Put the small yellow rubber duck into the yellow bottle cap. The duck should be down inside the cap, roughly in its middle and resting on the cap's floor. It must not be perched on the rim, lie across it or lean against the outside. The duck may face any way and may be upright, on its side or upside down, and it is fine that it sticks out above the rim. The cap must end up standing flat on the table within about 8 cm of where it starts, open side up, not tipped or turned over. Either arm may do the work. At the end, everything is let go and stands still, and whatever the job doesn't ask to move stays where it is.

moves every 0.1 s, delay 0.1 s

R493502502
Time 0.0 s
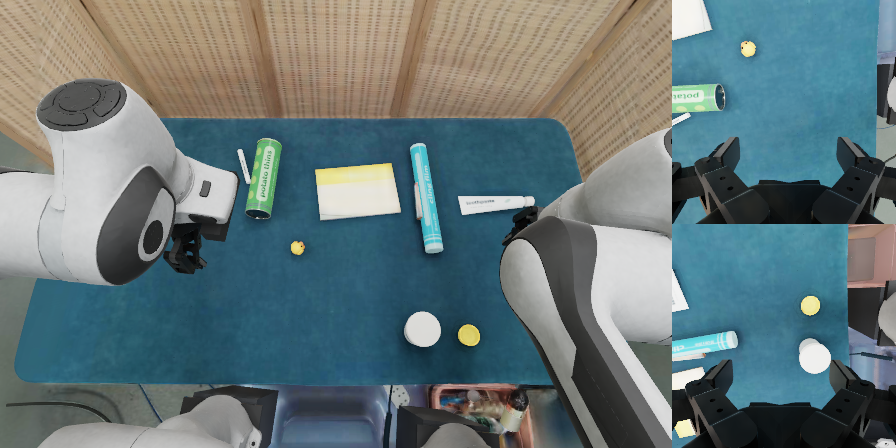C569 R572644286498600498489498401085e562559170 L448645299499600498489498401085e438558183

R486504505
R470509511
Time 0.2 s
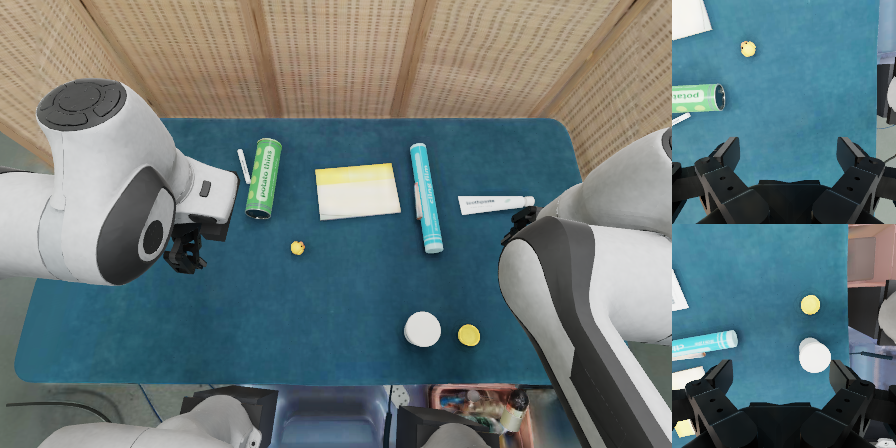C569 R568645287498600498489498401085e562558171 L448645299499600498489498401085e438558183

R460512515
R449515519500500500494
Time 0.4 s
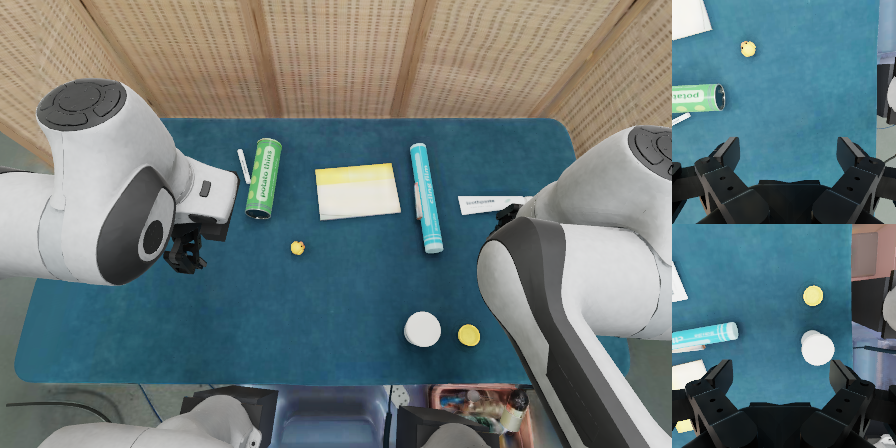C569 R561647289498600498489498401085e563557173 L448645299499600498489498401085e438558183

R445515521500500500494
R442516521500500499493
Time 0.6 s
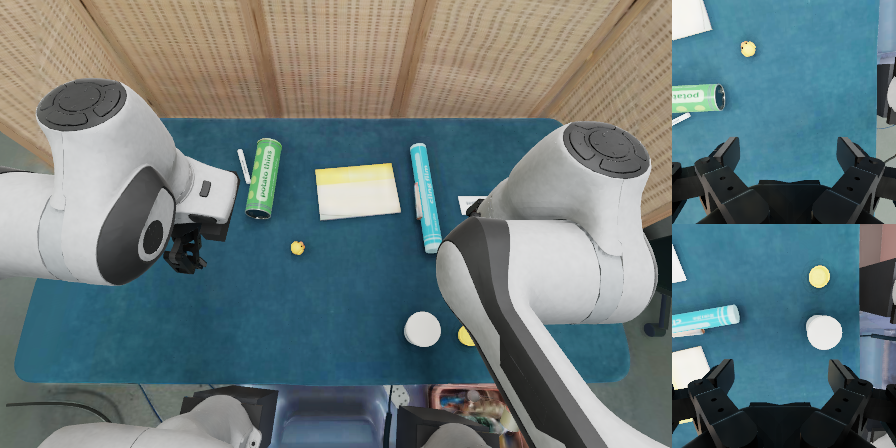C569 R550650293498600498490498401079e562555179 L448645299499600498489498401085e438558183

R442517521
R442516521501501500493
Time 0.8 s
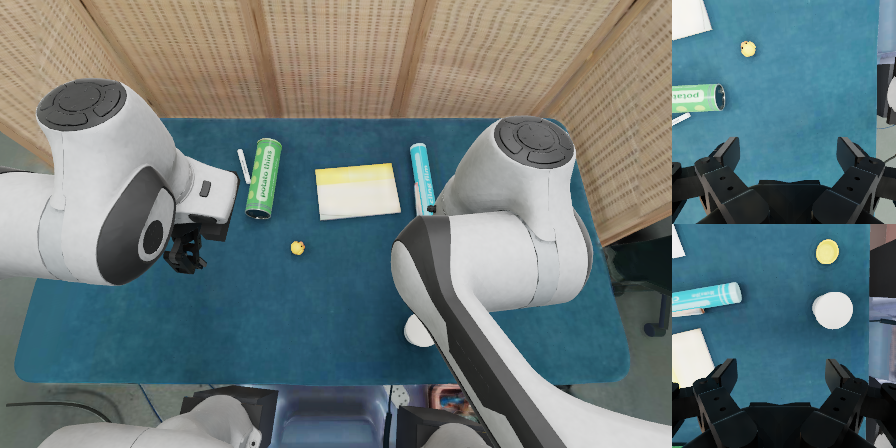C569 R534655298499600499490499401075e561553189 L448645299499600498489498401085e438558183

R443516522501501500495
R444517521500500500493
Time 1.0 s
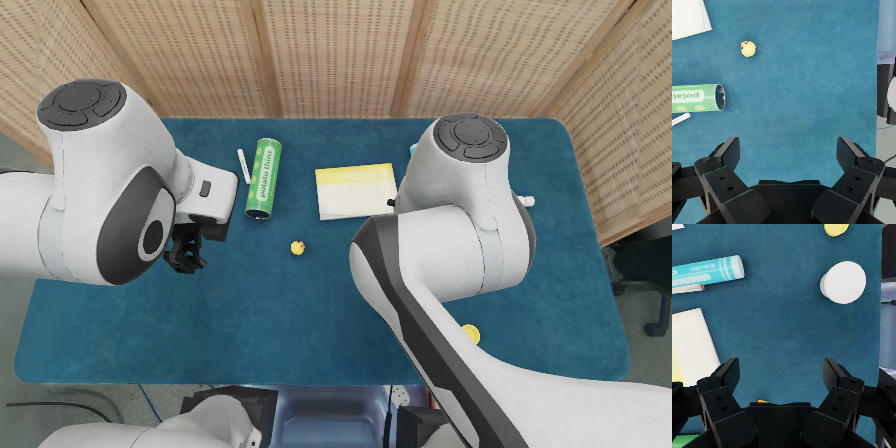C569 R525657301499600499489499401071e560552195 L448645299499600498489498401085e438558183

R443518521
R445521522500500499493
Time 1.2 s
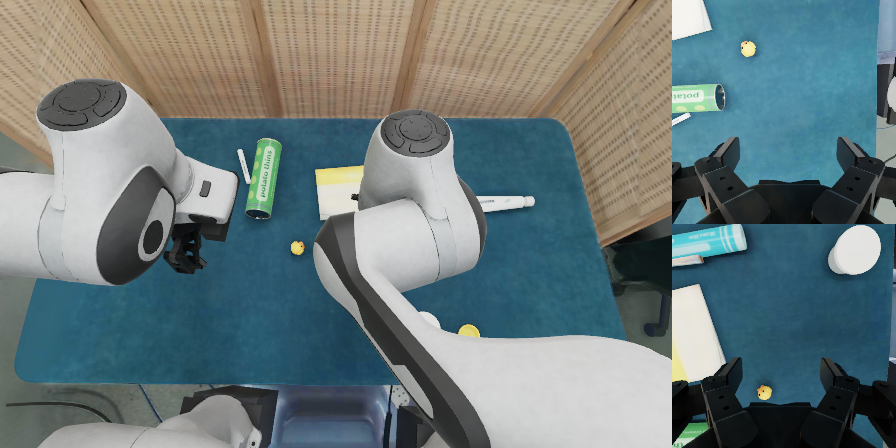C569 R513661305498600499490499401067e558551204 L448645299499600498489498401085e438558183

R446523521
R448529520501501499493
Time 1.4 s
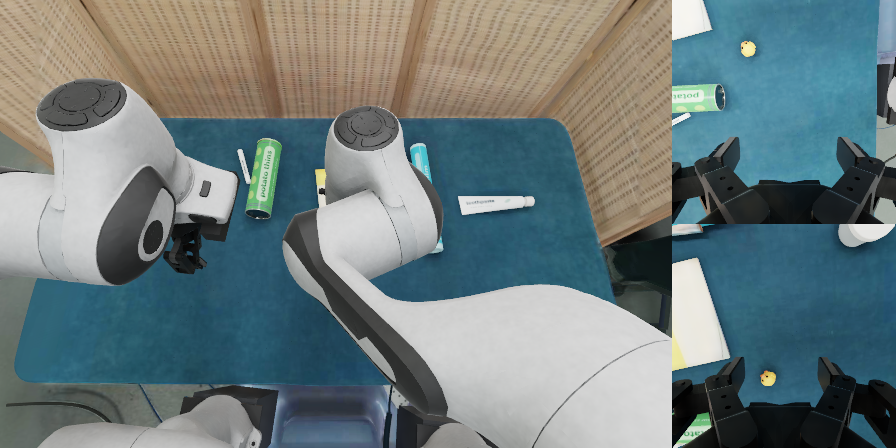C569 R499667310499600499489499401061e555553218 L448645299499600498489498401085e438558183

R450532520
R455540518500500499495
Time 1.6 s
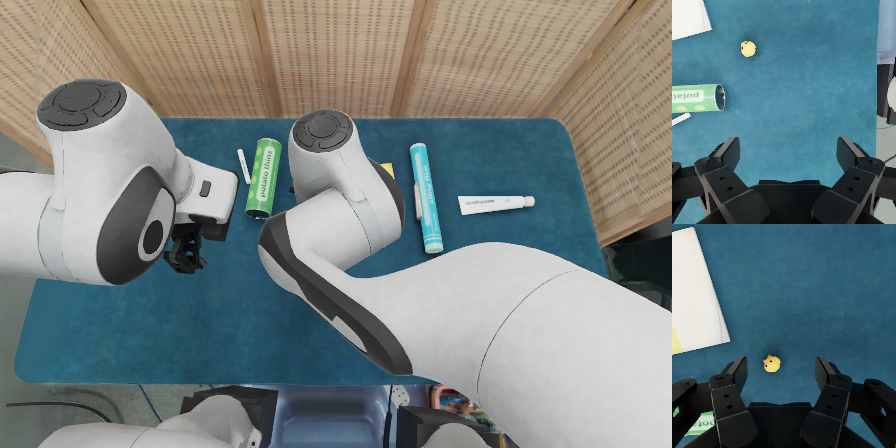C569 R489675313499600500489500401058e552556229 L448645299499600498489498401085e438558183

R459545516
R472548513
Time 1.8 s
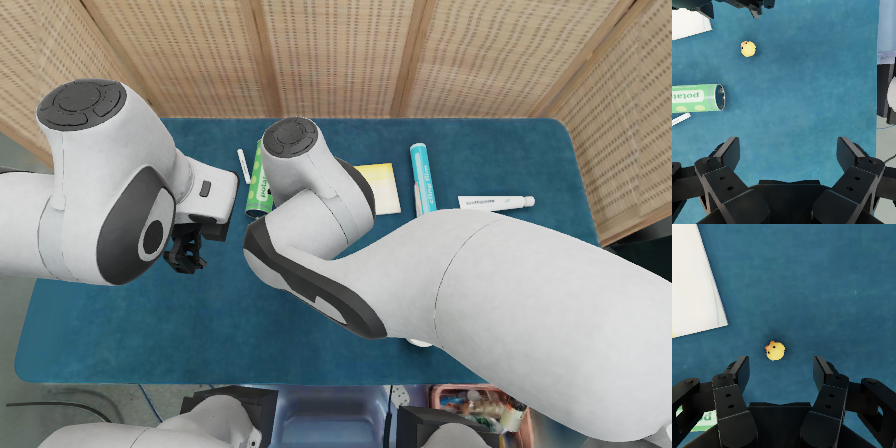C569 R482682315500600499489499401056e550560238 L448645299499600498489498401085e438558183

R483547510
R494539505
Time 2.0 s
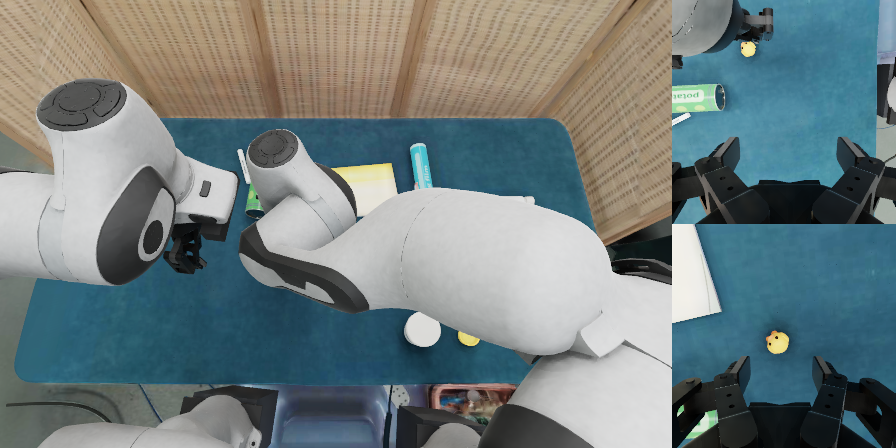C569 R479692317500600499489499401056e547564246 L448645299499600498489498401085e438558183

R497532503
R499521502
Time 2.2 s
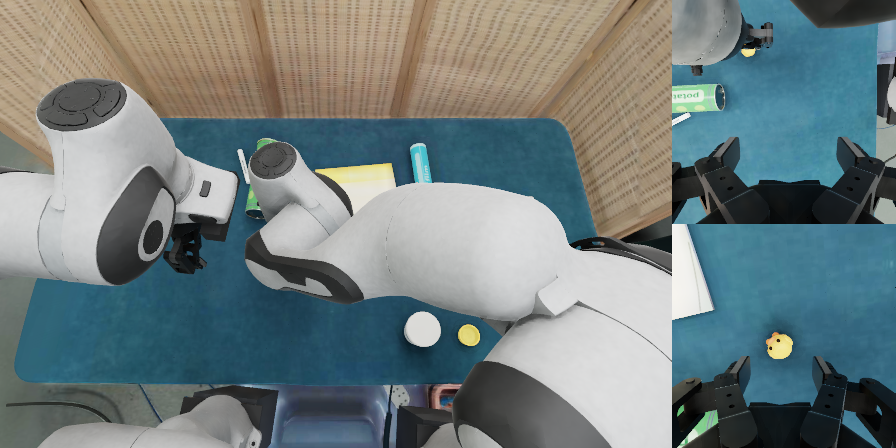C569 R478699317500600499489499401056e546568250 L448645299499600498489498401085e438558183

R499514502
R499506501
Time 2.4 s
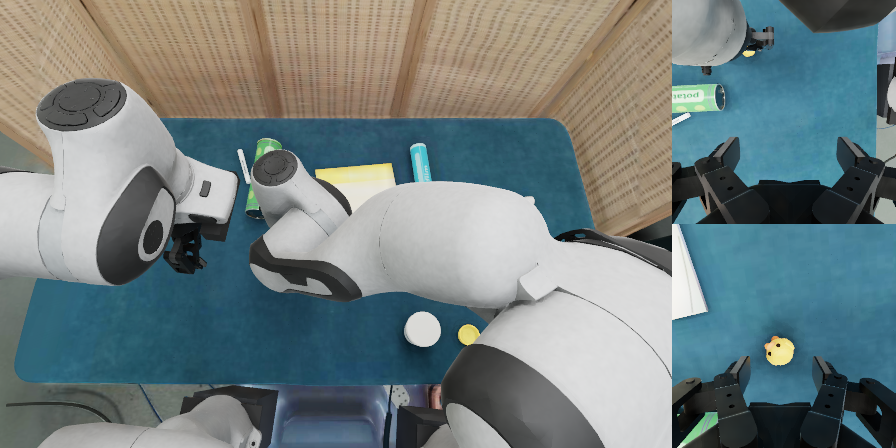C569 R478703317500600499489499401056e545569252 L448645299499600498489498401085e438558183

R499502501
hold
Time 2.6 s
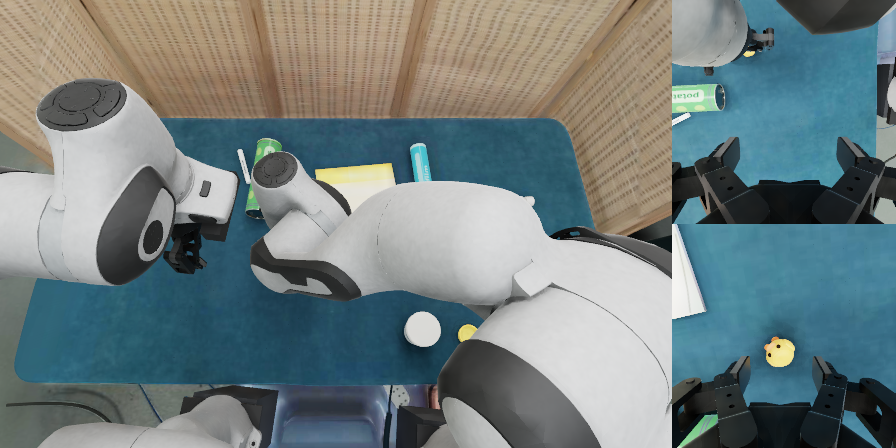C569 R478703317500600499489499401056e545569252 L448645299499600498489498401085e438558183

hold
hold
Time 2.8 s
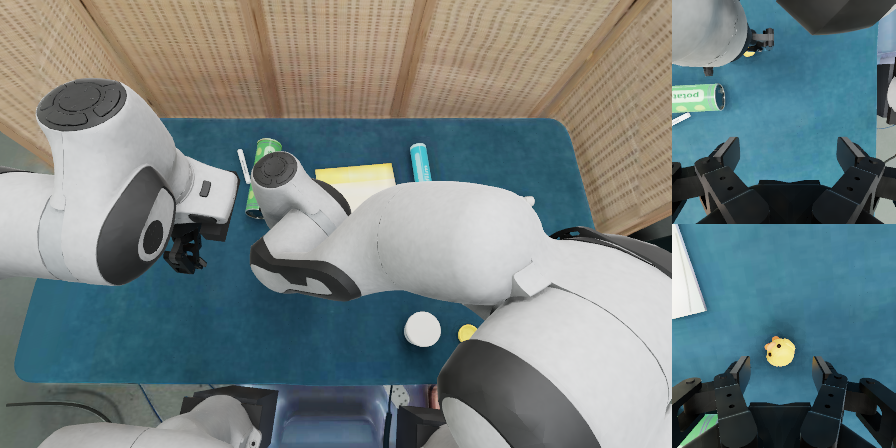C569 R478703317500600499489499401056e545569252 L448645299499600498489498401085e438558183

hold
hold
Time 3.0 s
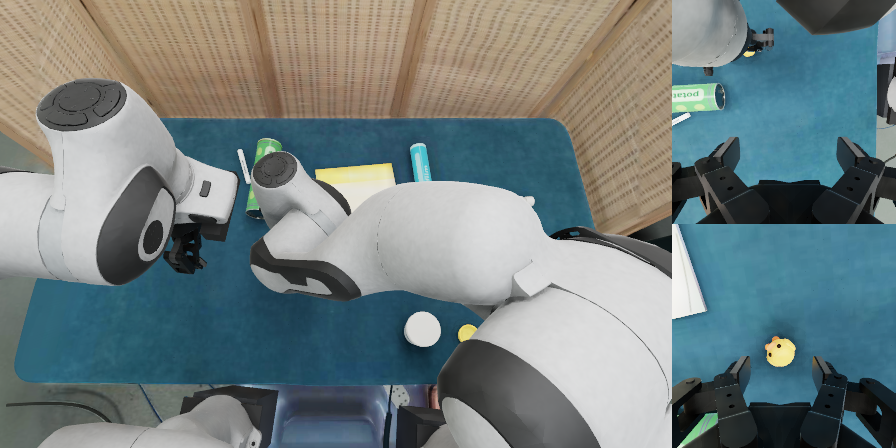C569 R478703317500600499489499401056e545569252 L448645299499600498489498401085e438558183

hold
R501504501
R501507502
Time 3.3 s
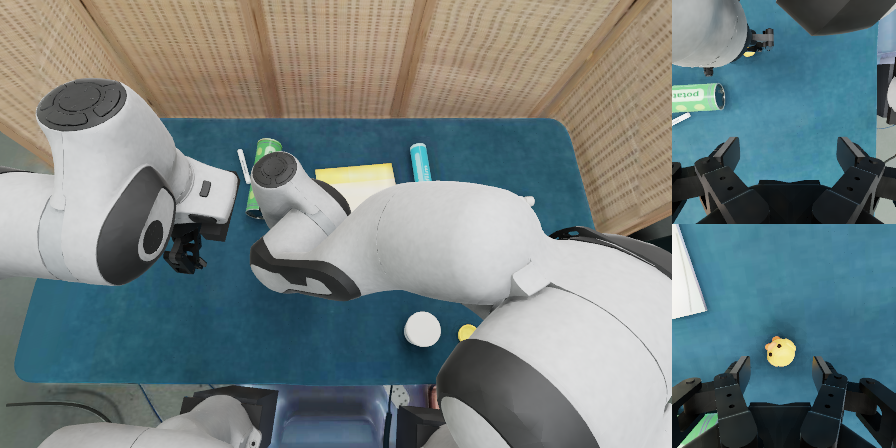C569 R478703317500600499489499401056e545570252 L448645299499600498489498401085e438558183

R501513503501500500494
R501517503501500500494
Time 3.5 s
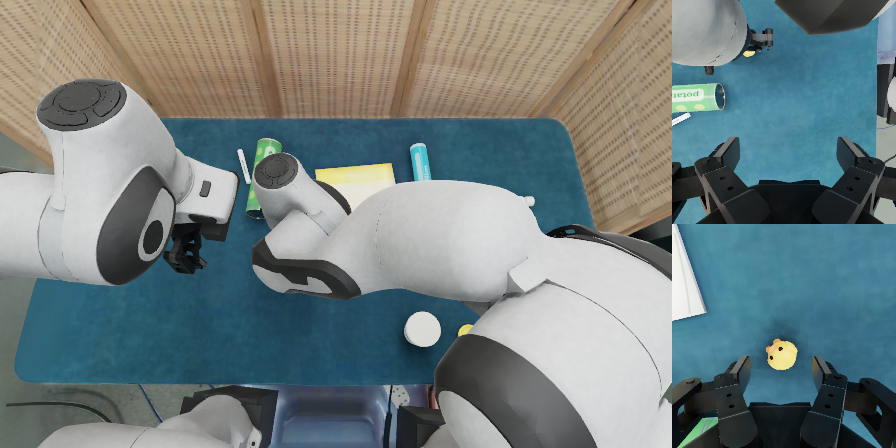C569 R478707318500600500489500401052e544571254 L448645299499600498489498401085e438558183

R501516501500500500495
R500513501
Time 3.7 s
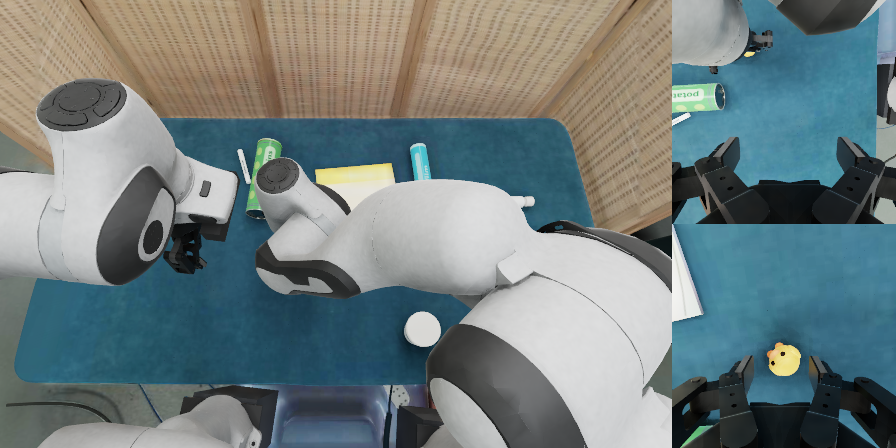C569 R479710318500600500489500401049e543572255 L448645299499600498489498401085e438558183

R499506501
R499504500
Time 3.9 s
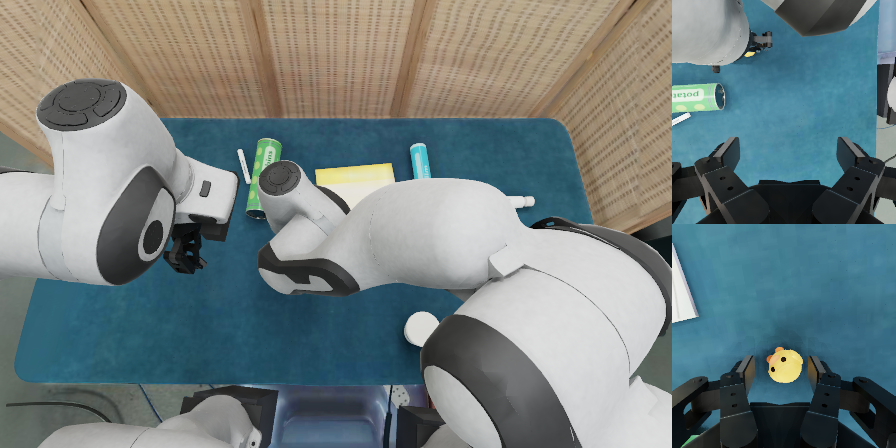C569 R479711318500600500489500401048e543573256 L448645299499600498489498401085e438558183

R500502500500500500460
R501502501500500500460
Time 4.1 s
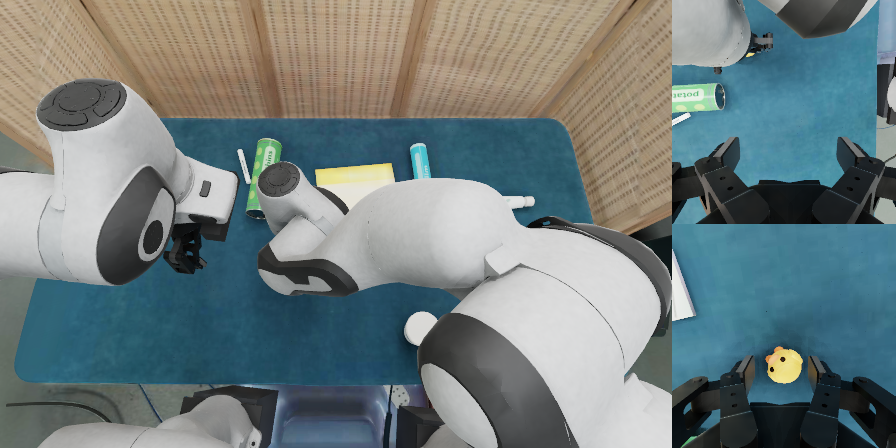C569 R478712318500600500489500401044e543574257 L448645299499600498489498401085e438558183

R500501500500500500460
R500501500500500500464
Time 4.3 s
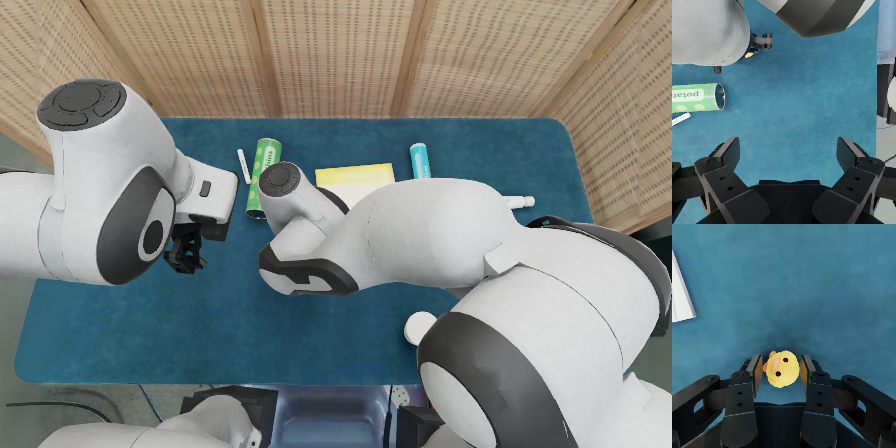C569 R479712318500600500489500401029e543574257 L448645299499600498489498401085e438558183

R500500500500500500472
R500500500500500500472
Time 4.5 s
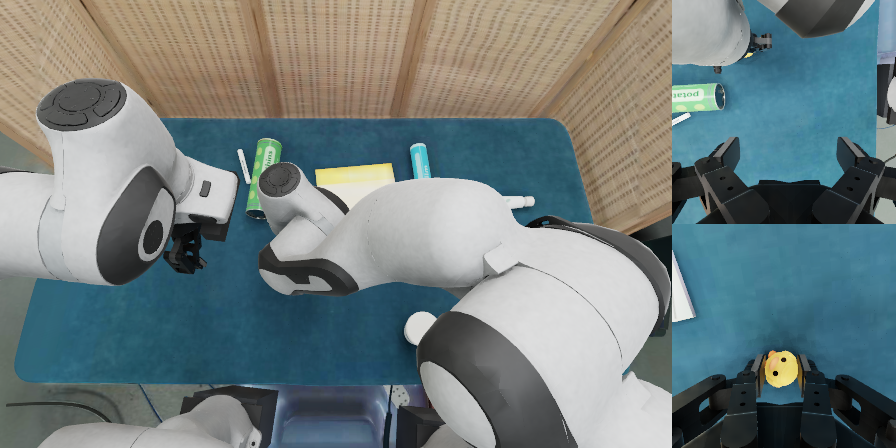C569 R479712318500600500489500401029e543574257 L448645299499600498489498401085e438558183

R500500500500500500472
hold
R502495499
R504490499
R510477497
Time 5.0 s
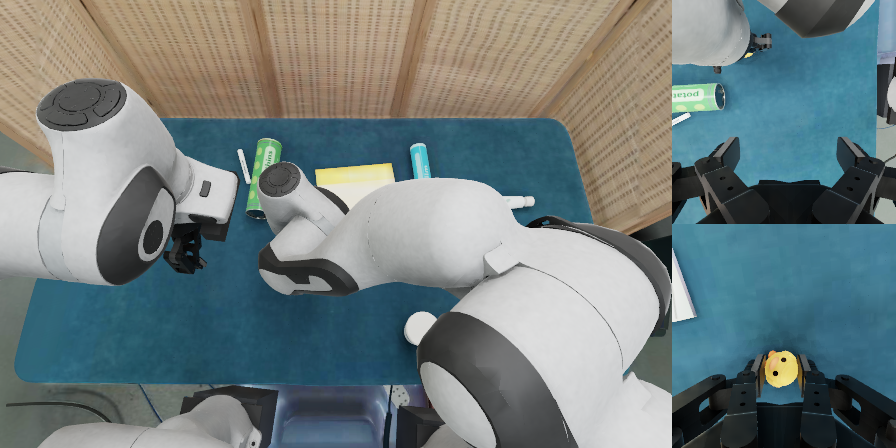C569 R479710319500600500489500401029e544572255 L448645299499600498489498401085e438558183

R515468494
R529462491
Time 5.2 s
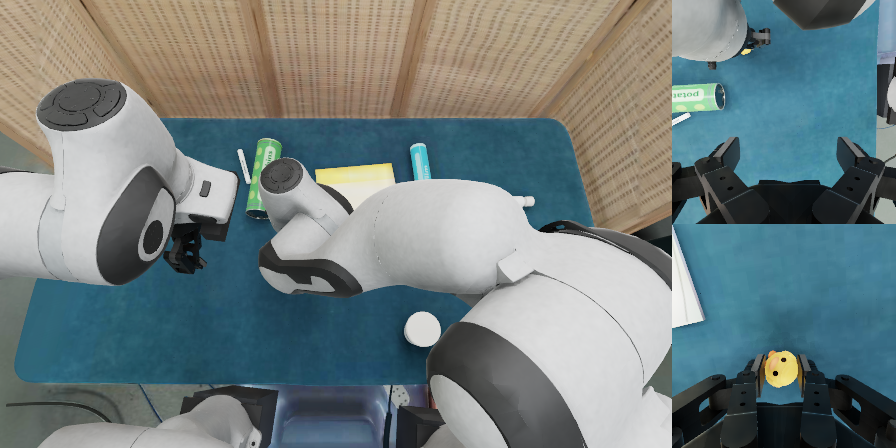C569 R482704318500600500489500401029e546569252 L448645299499600498489498401085e438558183

R540463488
R554473485
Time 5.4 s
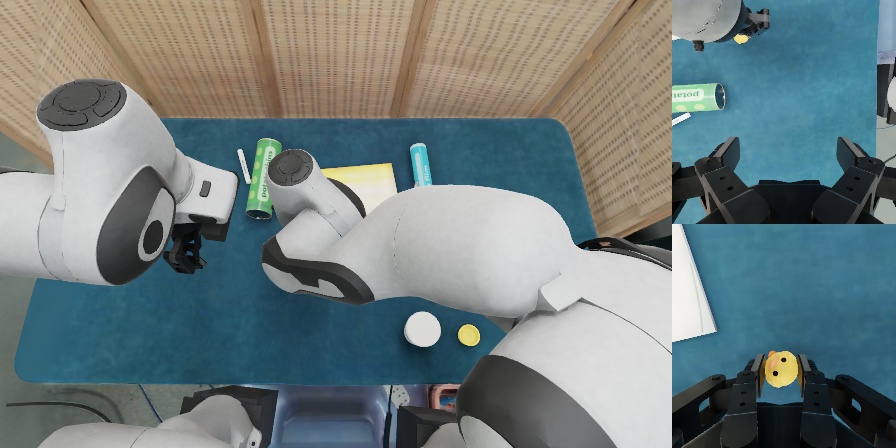C569 R493695316501600500489500401029e551562243 L448645299499600498489498401085e438558183

R558482483
R560494482
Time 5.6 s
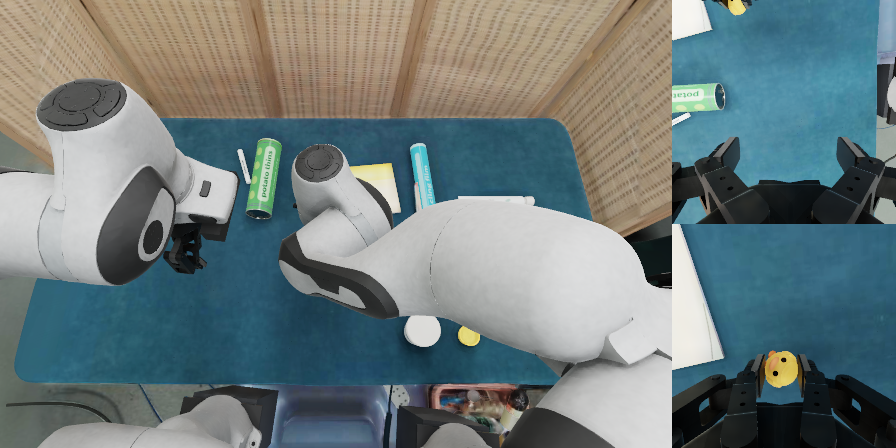C569 R505692313501600500489500401029e554558235 L448645299499600498489498401085e438558183

R559498483
R560500484
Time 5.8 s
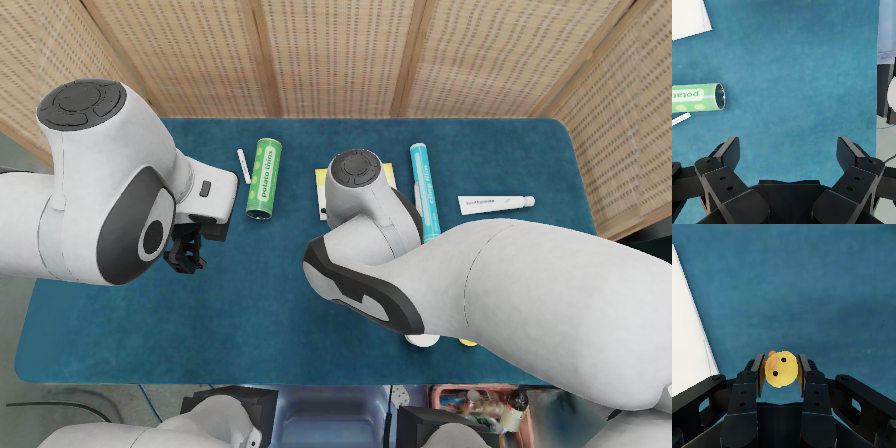C569 R518692310501600500489500401029e557555229 L448645299499600498489498401085e438558183

R560499484
R559499483
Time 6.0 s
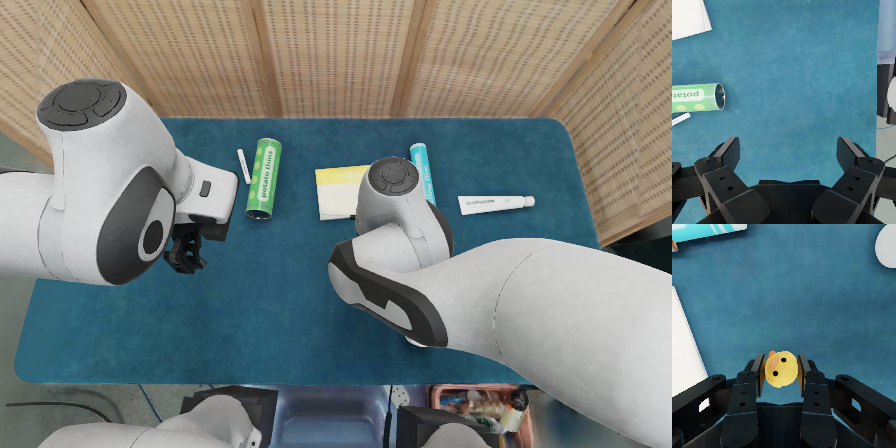C569 R531692307501600500489500401029e558553224 L448645299499600498489498401085e438558183

R559500481
R559500479
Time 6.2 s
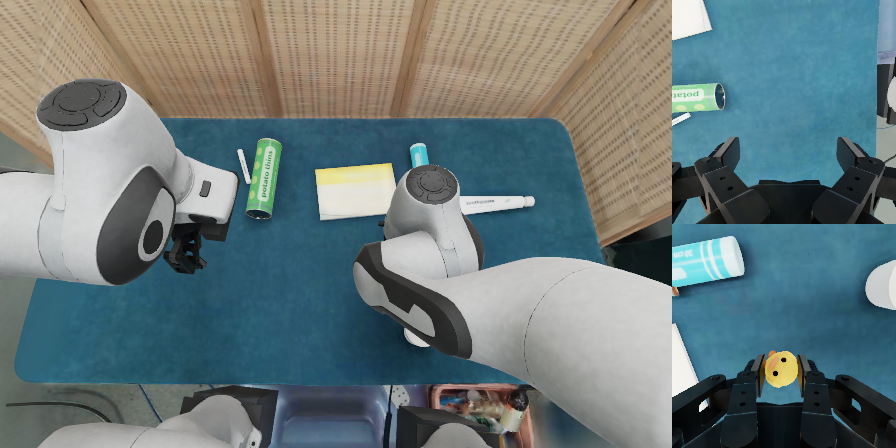C569 R540692305501600500489500401029e560553220 L448645299499600498489498401085e438558183

R558500478
R556499475
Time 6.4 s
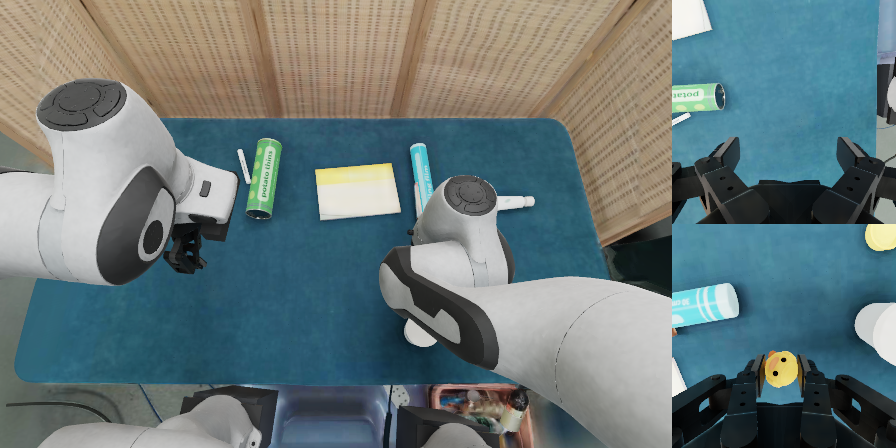C569 R552692300501600500489500401029e561552215 L448645299499600498489498401085e438558183

R555499472
R548499462
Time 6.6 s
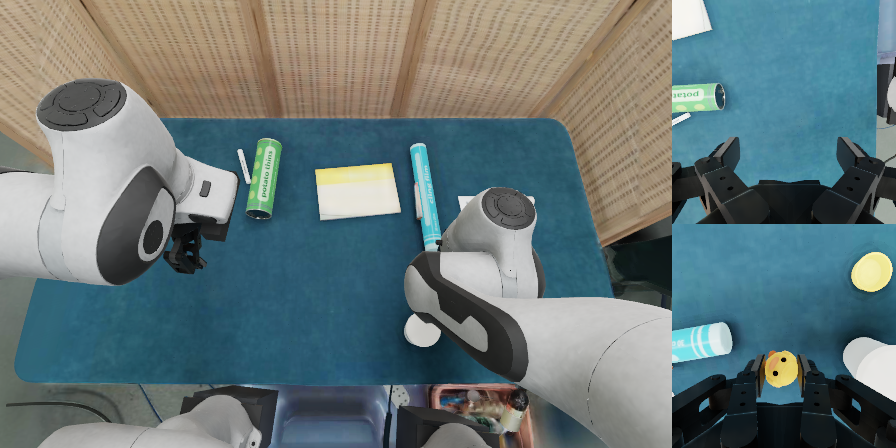C569 R564692295500600499489500401029e562551209 L448645299499600498489498401085e438558183

R541500454
R525505450
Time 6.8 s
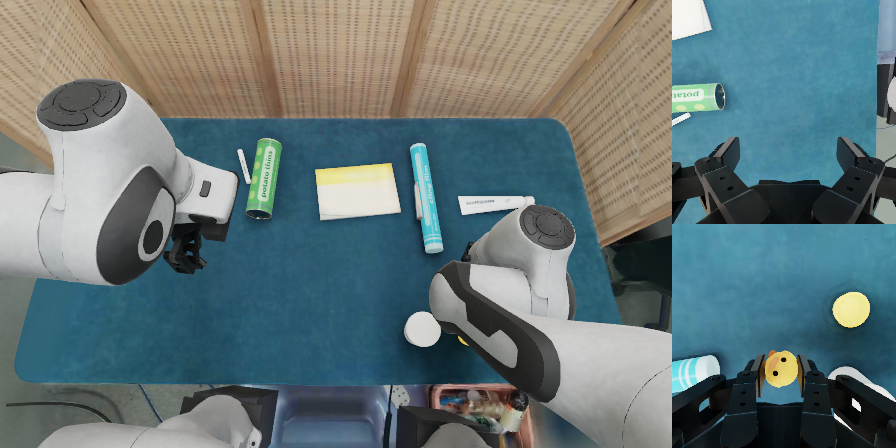C569 R574693283500600499489499401029e562551199 L448645299499600498489498401085e438558183

R515508454498500501490
R505507474499500501490
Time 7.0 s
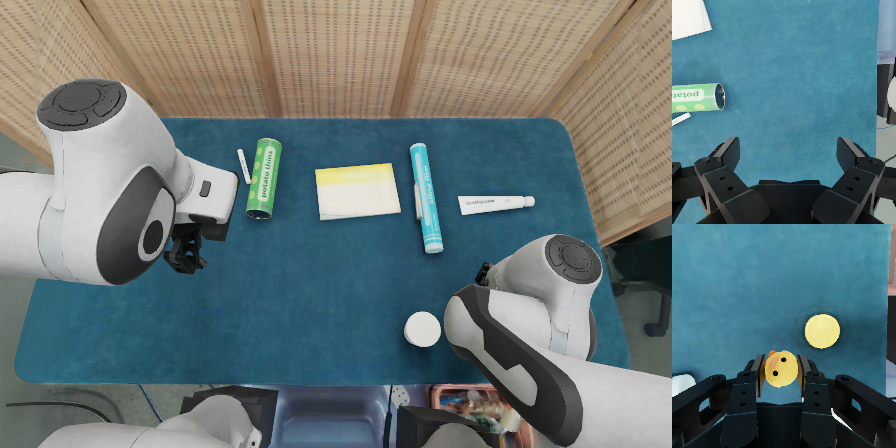C569 R577695275500600498489498401029e561552194 L448645299499600498489498401085e438558183

R502501492502500500490e433510502
R503506491503500499490e371533511
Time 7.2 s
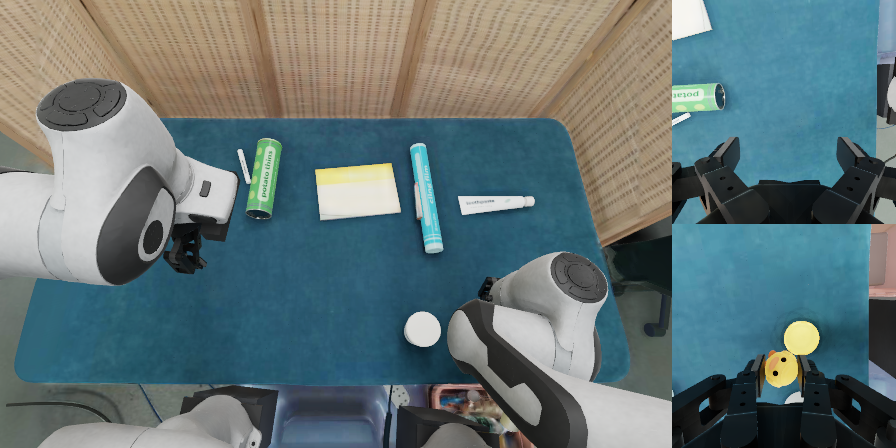C569 R577694275499600499489499401029e555552193 L448645299499600498489498401085e438558183

R504517476e330563512
R507524471e333575515
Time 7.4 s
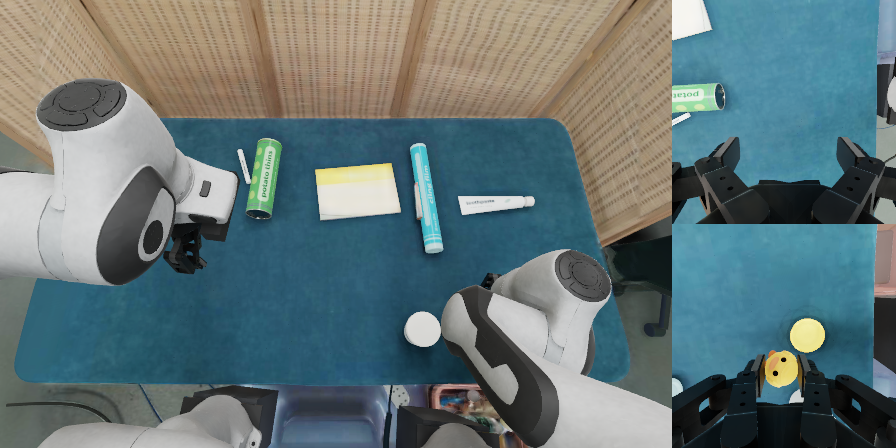C569 R576692275499600500489500401029e543555191 L448645299499600498489498401085e438558183

R508531470e341587521
R509534473e370578527
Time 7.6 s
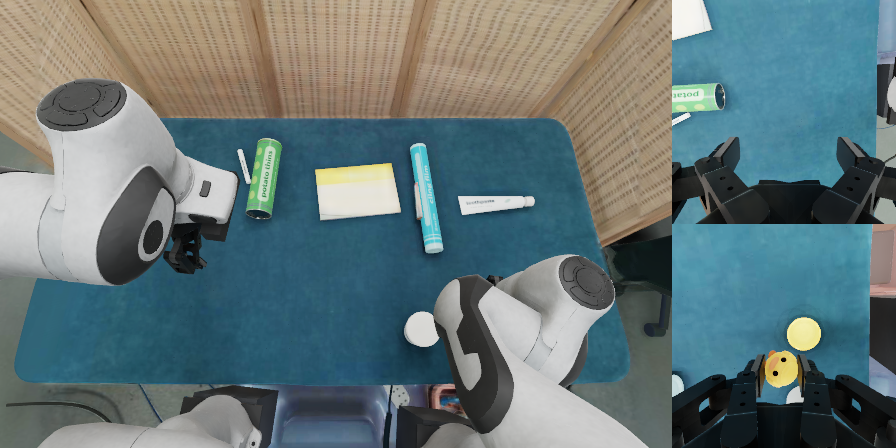C569 R576693273499600501489501401029e527562190 L448645299499600498489498401085e438558183

R509533477e402565528
R509527483e435548525
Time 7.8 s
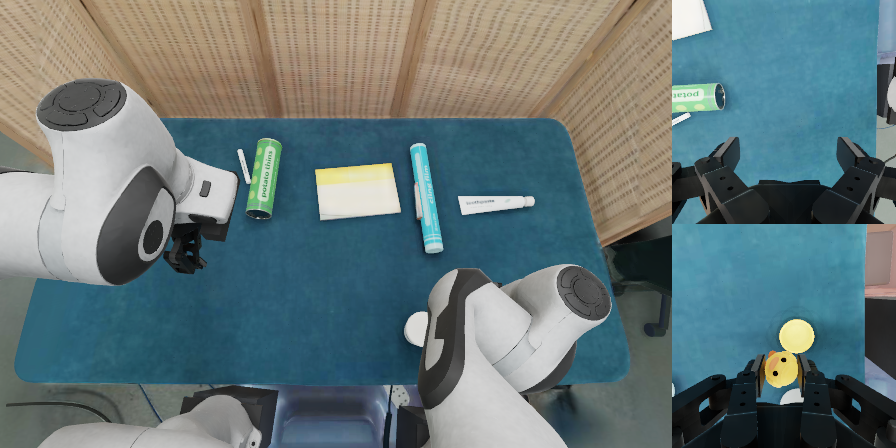C569 R577696270500600501489501401029e516569193 L448645299499600498489498401085e438558183

R506516491e467527516
R501504499
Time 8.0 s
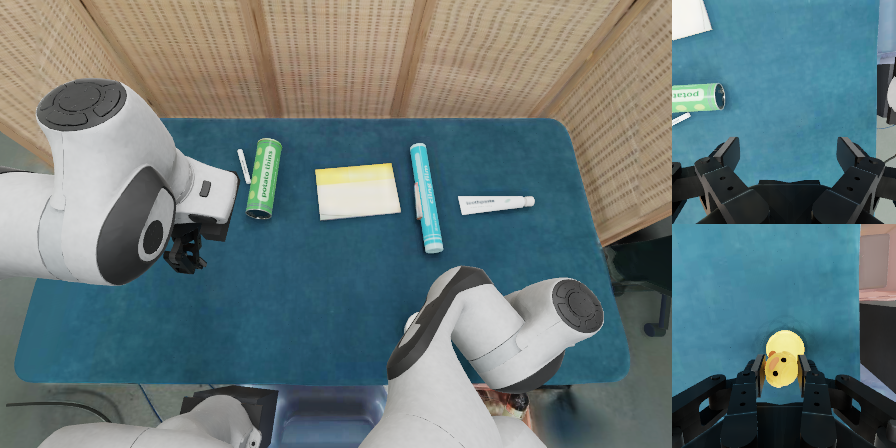C569 R579700268500600500489500401029e507576196 L448645299499600498489498401085e438558183

R497500502
R501501498
